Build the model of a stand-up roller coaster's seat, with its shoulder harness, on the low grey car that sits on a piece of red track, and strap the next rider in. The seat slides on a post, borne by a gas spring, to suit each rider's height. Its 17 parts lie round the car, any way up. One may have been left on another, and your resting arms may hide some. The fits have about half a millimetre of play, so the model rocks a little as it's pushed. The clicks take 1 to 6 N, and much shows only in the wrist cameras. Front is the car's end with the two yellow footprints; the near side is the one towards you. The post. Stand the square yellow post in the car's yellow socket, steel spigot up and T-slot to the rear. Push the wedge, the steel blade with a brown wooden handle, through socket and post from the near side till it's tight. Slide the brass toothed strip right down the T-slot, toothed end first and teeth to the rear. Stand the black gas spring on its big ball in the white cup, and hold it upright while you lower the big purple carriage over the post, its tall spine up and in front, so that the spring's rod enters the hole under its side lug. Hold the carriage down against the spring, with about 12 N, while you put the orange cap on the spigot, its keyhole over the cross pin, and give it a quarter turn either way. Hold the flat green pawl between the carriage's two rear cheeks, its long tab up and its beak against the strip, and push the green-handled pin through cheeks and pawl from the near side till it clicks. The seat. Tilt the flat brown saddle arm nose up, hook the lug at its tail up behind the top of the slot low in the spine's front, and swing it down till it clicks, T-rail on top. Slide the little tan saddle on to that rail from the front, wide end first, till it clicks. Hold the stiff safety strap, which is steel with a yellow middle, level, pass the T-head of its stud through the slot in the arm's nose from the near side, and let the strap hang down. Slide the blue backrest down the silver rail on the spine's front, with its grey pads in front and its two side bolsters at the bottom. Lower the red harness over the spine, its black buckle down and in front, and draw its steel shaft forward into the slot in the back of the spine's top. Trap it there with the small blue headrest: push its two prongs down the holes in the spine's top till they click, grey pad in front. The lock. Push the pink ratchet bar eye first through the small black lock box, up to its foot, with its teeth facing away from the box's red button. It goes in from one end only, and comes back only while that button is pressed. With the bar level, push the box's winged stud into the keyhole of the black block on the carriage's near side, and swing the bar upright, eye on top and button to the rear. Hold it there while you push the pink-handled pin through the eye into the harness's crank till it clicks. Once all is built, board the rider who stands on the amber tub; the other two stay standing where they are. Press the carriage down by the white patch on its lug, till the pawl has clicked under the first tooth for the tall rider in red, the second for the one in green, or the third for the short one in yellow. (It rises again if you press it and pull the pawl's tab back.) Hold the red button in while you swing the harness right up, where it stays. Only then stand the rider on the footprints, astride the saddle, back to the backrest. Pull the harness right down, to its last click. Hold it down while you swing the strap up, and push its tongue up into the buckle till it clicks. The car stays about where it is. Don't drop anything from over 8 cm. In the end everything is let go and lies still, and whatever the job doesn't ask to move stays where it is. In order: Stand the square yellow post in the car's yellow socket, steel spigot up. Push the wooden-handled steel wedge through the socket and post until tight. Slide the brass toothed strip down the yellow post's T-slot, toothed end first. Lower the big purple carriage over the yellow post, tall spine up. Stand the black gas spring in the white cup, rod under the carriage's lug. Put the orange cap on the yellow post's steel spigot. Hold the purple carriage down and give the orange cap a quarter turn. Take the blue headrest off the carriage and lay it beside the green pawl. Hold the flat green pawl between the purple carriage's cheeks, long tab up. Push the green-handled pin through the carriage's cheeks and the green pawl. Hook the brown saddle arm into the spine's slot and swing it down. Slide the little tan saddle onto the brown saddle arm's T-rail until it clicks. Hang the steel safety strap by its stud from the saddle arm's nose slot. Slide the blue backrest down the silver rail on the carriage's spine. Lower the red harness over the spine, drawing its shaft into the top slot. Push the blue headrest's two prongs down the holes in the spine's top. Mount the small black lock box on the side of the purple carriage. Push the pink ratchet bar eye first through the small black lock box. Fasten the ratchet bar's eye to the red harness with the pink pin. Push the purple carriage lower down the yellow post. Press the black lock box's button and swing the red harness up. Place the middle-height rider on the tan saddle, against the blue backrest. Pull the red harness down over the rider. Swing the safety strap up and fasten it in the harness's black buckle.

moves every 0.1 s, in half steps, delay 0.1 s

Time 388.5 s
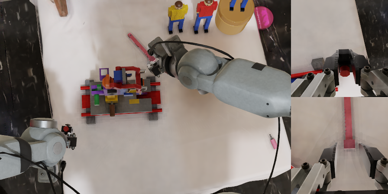C576 R507838363470588535577501564035e605731296 L447828303502597526400500508016e393685261

R498508504500498500466
R498504500500498500466
R500500500500500500478
R500500500500500500485
R500500500500500500485
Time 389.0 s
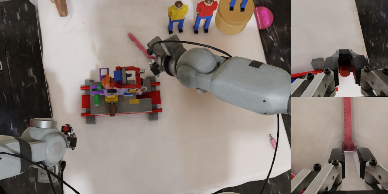C576 R507839363469588535576501565016e604730298 L447828303502597526400500508016e393685261

R500500500500500500485
R500478500
R500458500
R496446502e518466518
R494446503e516462522
R496466502
R498488500
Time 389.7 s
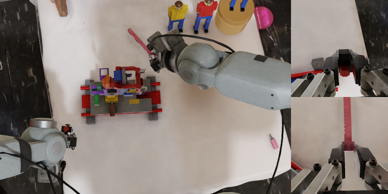C576 R507829364469588536577501564016e607725300 L447828303502597526400500508016e393685261

R500502496
R502502496
R502502496
R502502496
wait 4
R513492491508490499490 L502498500496490496490
R526482484515482495490 L506498501493478489490
R537474475520476496490 L506496505489470485490
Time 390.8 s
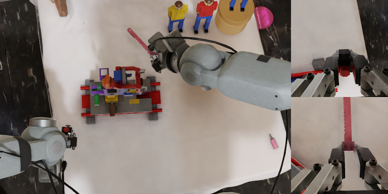C576 R511828362469587538572495569016e611722300 L448827303504597523400504500016e392685260

R533466471524472496490 L503494506487468485490
R538466466525472494490e555450489 L503494508489468485490
R532464465524472496490e551448489 L503494506489466485490
R531462467524470496490 L504494504488466483490
R534464465522470496490 L503494506488466483490
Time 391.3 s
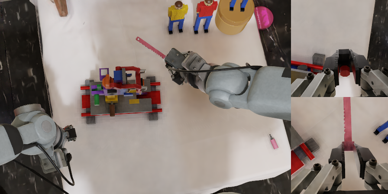C576 R520819356462579549553475581016e624712295 L450826302513598513406517470016e390686256

R532462463523470494490 L501494508489466485490
R530460465525472494490 L501494506487468485490
R526460464524472496490 L504494504488466483490
R526460462523470494490 L501494506489466485490e490514477
R526458462521470492490 L502496504487466485490
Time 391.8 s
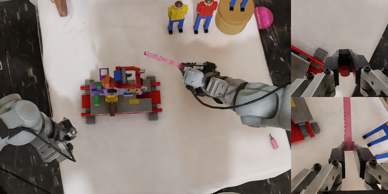C576 R529810348453570554528454584016e635701288 L452824303524597508422524442016e388688252

R522456464521472494490 L504496504487466485490
R518454464523472494490 L499494506487466485490
R518454464523470492490 L500494502487466485490
R514454463521470492490 L500496504485466486490
R512452465521472492490 L500496502485466488490
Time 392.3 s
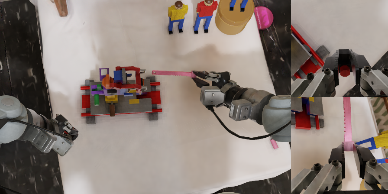C576 R534799339443562554502436577016e643691279 L454822302537593504447525419016e386690247

R506450462523472492490 L500496504485466490490
R500450460523470492490 L500496502485464490490
R492452459521470492490 L502494504485466488490
R488452463523472492490 L500494502485466488490
R475454463523474492490 L498496504485466490490
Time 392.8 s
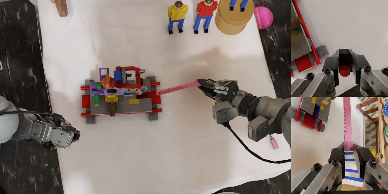C576 R534787330435556551478422559017e648683271 L456820303545589504477516404016e385692244

R470458463523474490490 L500496502483466490490
R459462468525474488490 L502496502483464488490
R457466472525474488490 L500496502485464488490e495514473
R446474473525472490490 L500496500485466490490
R442480476525474490490 L502496500485466488490
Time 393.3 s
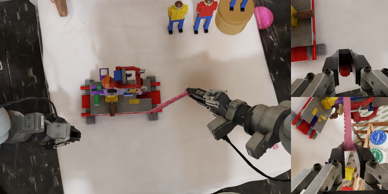C576 R525778322429552547459415532017e649682270 L457818302553585507509502400016e384694239

R440488480525474488490 L504494502483466488490
R439492482525474488490e485534527 L502496500483466488490
R439498488525474490490e481540530 L502496502483468488490
R439502490525476490490 L502498500481468490490
R440508494527478489490 L502498502479468490490
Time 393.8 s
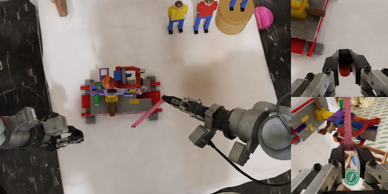C576 R510777318424550541446416501017e644690278 L459817302559580510536484408016e383695235

R440508494529480489490 L502494502479468490490
R440512496531480489490 L500496502481468490490
R440516496531480491490 L502496502481468490490
R444520498529482489490 L506496499479468488490
R446522499529482489490e459548532 L508496499479468488490
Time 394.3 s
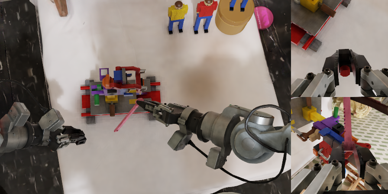C576 R495780316421546541440426469017e635700289 L460815303564575514558464427016e383697231

R444520500531480489490e457548530 L506496499479468488490
R445526503529482489490 L506496499481470488490
R466516503517490494490 L504498498488482495490
R476516500513492495490 L504500498486482495490
R474514503519490494490 L508494501483476490490
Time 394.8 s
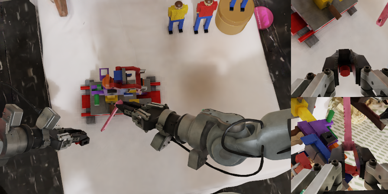C576 R484784317419543540441439447016e626709296 L461814303567572518569449448016e383698228

R478510502513492495490 L504498498489482493490e500510484
R492506503 L504500498487482493490e500510482
R500502504 L508498501481474488490
L508496501479470486490
L508498499479472486490
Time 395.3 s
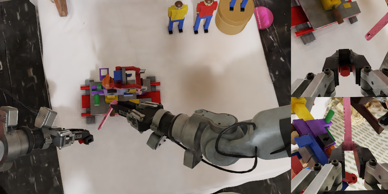C576 R482785317419542540442443442016e623710297 L463813304569568523572436473016e383700225

L510500499479472484490
L510500499478472482490
L506502497478472482490
Re505506492 L504504500479472484490
Re505506492 L504506500477472484490
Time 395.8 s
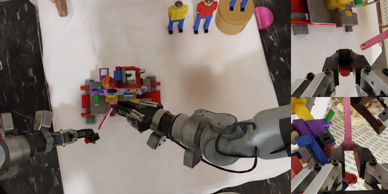C576 R481785317419543539442443442016e623710297 L466812304573562529563423503016e383702222

L506506501477474484490
L504506502479474484490
L506506503479472484490
L508508501477472484490
L510506501478472482490e502504504
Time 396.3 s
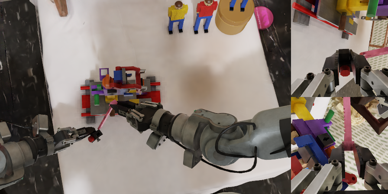C576 R481785317419543540442443442016e623711297 L467813305574557536546418534016e383704221

L510504501481478484490e502502504
L508506499485482488490
L506502501493490493490
L504502496
hold
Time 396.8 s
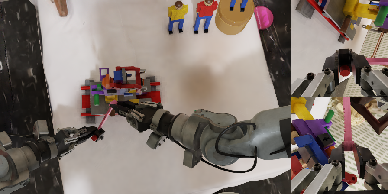C576 R481785317419543540442443442017e624711297 L468814305574554541533418547016e384705221

hold
R502502502496494498490
R502504504494490495490
R499500510498494498490
R496500504
R496502498
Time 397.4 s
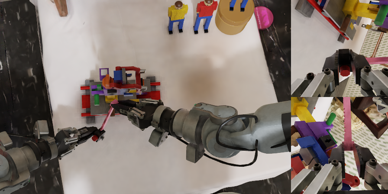C576 R482786317418545535443443441017e624709297 L468814305574554541533418547016e384705221

R496500496
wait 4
R498500498498498500490
R498502500
R498502500
R498504500
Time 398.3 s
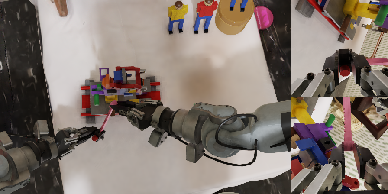C576 R481787317418546534444443441017e624709297 L468814305574554541533418547016e384705221

R498504498
R498504498
R498506496
R498506496
R500506498
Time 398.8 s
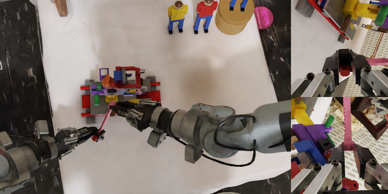C576 R481787316418545534444443440017e623710298 L468814305574554541533418547016e384705221

R500506498
R500506498
R500506496
R498506496
R498506496
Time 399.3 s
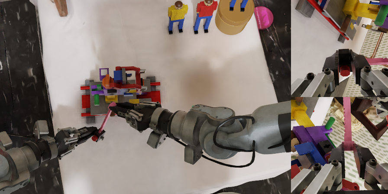C576 R481788316418545534444443440017e623711298 L468814305574554541533418547016e384705221

R500504496
R500504498
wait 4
R495514491
R489526485
R488532481
R488534479 L504498500
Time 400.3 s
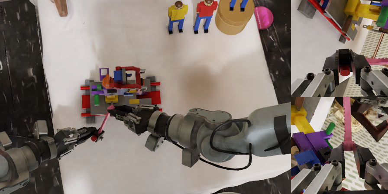C576 R479792314417545534444443440017e620714298 L467815305573555540534419548016e384705221

R488540475496498498490 L508494501
R488538477 L504496500
R486534479
R486540475 L504496502
R489540473 L506496503
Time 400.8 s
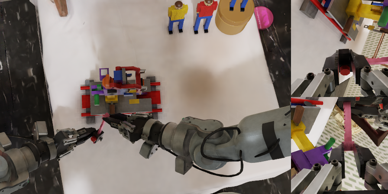C576 R475799310417545534444442441017e616719298 L467815305573555540534419548016e384705220

R489542473 L508494503
R494530479e493524487 L510492503
R496524483e497522486 L506494503
R496526481 L506494503
R494526481 L504496502
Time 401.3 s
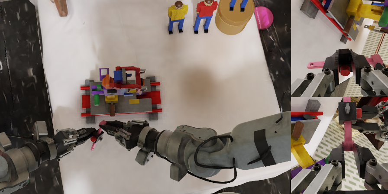C576 R473805307417545534444442441017e613724297 L467815304573555540534419548016e384705220

R495520485 L504496502
R497518486 L504496502
R498520484 L504496500
R498518484 L504496500
R500518484496498498490 L504496500
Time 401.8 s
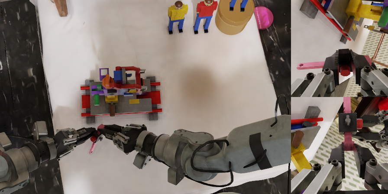C576 R472808305417545534444442441017e611727296 L467815305573555541534419548016e384705221

R502518482e503512486 L504498500
R502514484e503510486
R501512486
R501510488
R501510488
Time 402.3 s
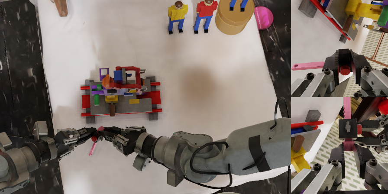C576 R472809304418546534444442441017e611728294 L468814305574554540534419548016e384705221

R501508488
R501508490
R501508490
R501508490
R501508490
R501508490
R501508490
R501508490
R501508490
R501510488
R501512486500500500490
R502514484
R502514482502500500490
R500512482
R502512482
R502510484
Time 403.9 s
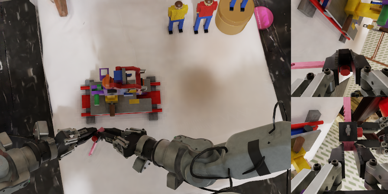C576 R472810304417544536444443440017e611730293 L468814305574554540534419548016e384705221

R502510484
R501510486
R502510484
R502512484e503506490
R501512486
R501510486
R501510486
R501510486
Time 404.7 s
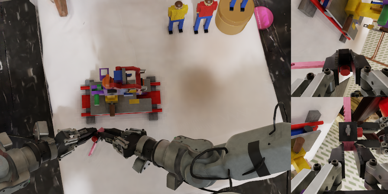C576 R472810304417543536444443440017e611730293 L468815304574554540534419548016e384705221

R501510486
R501510486
R501504492
R500500498500500500490
R500500498500500500514
R500502496498500500506
R500504496
R501504494 L496504500
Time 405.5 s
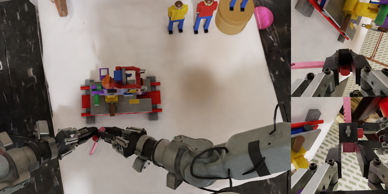C576 R472809304417543536444442441023e612730292 L469814305574553541533418547016e384705221

R501504494 L496504500
R501504494 L496504500
R515488495 L496502500
R531472495 L496502500
R536464500 L494502499
R531460507e542474484 L492508497
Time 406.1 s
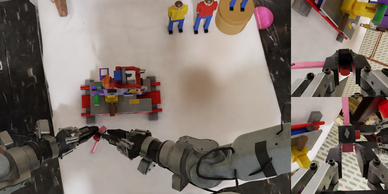C576 R477807302418545535444442441022e615727292 L469813306575553541533418547016e384705221

R515470508e528488485 L492508495
R503484508 L494508495
R497492506 L496506496
R499494508 L496504498
R499494508 L496502498
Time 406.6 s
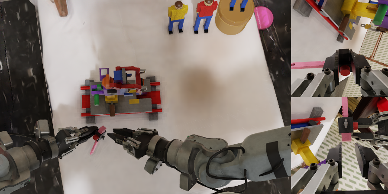C576 R479804302418545535444442441022e620725290 L469813305574553541533418547016e384705221

R499494508
R499494506
R500496504
R500498504
hold
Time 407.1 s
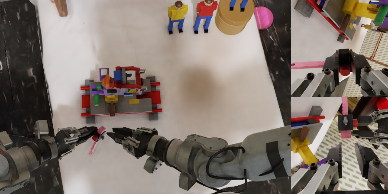C576 R479803303417544535444442441022e620725289 L468813305574553541533418547016e384705221

hold
R496482504495508506500
R489464505487518511500
R507458493481524514500
R526458484478526516500
R547476476476526516500e546504438
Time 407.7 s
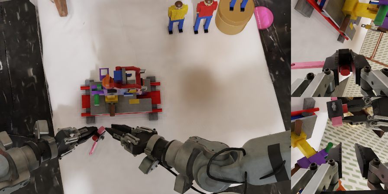C576 R479796304419541542442433454022e622726287 L468813305574554541533418547016e384705221

R555486473478526516500e549504427
R563500472476528516500
R561504474476528516500
R561508476476528516500e537496429
R561510476476528516500e538496421
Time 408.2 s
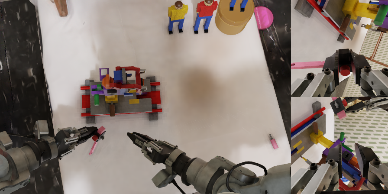C576 R495794299426538555446417486022e633724270 L468813305574554541533418547016e384705221

R565514476477528514500
R562512478477528514500
R560514478476528516505e531488413
R562516480476528516505
R566520478477528514500
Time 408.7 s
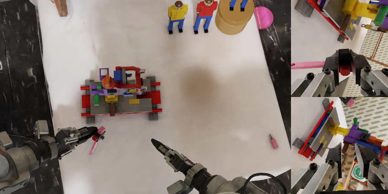C576 R510796294435541564460410516025e640722253 L468813305574554541533418547016e384705221

R564516482479528514500e519480430
R562518480478528516500
R562520482478528516500
R562522480477528514500
R564520482477528514500e512472439
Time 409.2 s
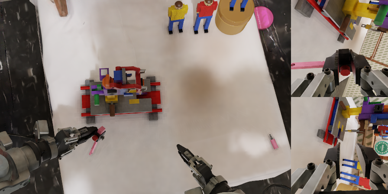C576 R526800291447546571480411542026e645716239 L468813305574554541533418547016e384705221

R562518482478528516500e510470435
R564520484478530516500
R562522484478528516500
R562520486478526516500
R564522486478526516500
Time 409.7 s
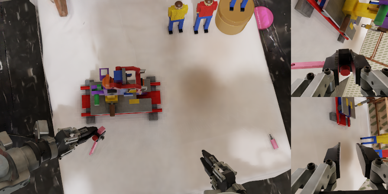C576 R542805287458553574506420560026e647709229 L468813305574554541533418547016e384705221

R561520488479528514500e507468469
R561522490479528514500e507468471
R561522490478528516500
R563520492478528516500
R563522492478528516500
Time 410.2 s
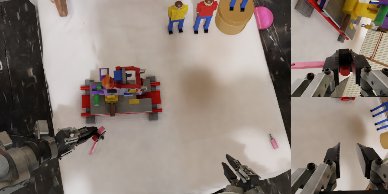C576 R557810285468562572533436570026e650701226 L468813305574554541533418547016e384705221

R561522496478526516500
R560522498479526514500
R562522500481528514500
R560524500480528516500
R562526502478526516500
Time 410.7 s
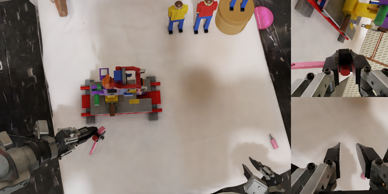C576 R571816285475570567557455569026e652695228 L468813305574554541533418547016e384705221

R560526506479526514500
R557524512481526514500e505476513
R557526514480528516500e505476513
R558526520479528514500
R552526523481524512500
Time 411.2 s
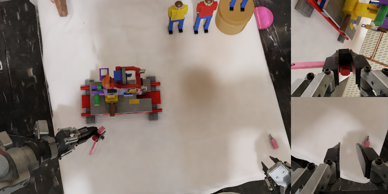C576 R587823287481581556580480557026e653688234 L468814305574554541533418547016e384705221

R530514519489514509500
R526514519491512507500
R522514518489516509500
R524512524491514507500
R516510522493510505500
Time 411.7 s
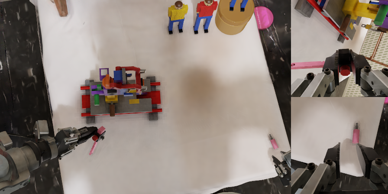C576 R594827291481585549588492547026e654686238 L468814305574554541533418547016e384705221

R511506515496506504500
R507504513496506504500
R507506513496506504500e499504494
R509506513496506504500e499506492
R509506515496508504500
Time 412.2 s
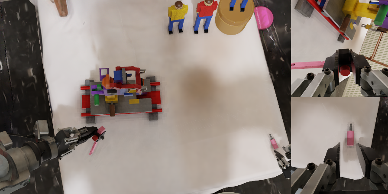C576 R596829295481586547591497542026e654686239 L468814305574554541533418547016e384705221

R509506515496508504500
R507504513498506504500
R505502509
hold
hold
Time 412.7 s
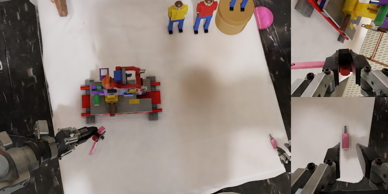C576 R597830297481587546592500539026e653688237 L468814305574554541533418547016e384705221

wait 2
R493520507504504502500
R484538517508506503500
R486542517506504503500
R490536519
R498526516
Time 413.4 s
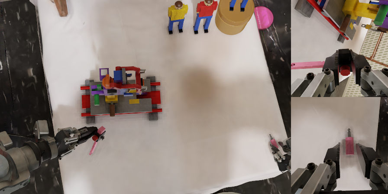C576 R594837300480585550593500536026e651697231 L468814305574554541533418547016e384705221

R497518510
R500510504500500500474
R500504502500500500474
R500502498500500500484
R498500498500500500490
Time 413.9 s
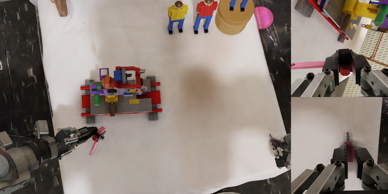C576 R594839302480584550593500536012e651700230 L468814305574554541533418547016e384705221

R498500498500500500490
R500502498500500500490
R500480498
R500458498
R498448502
R496448502
R496470498
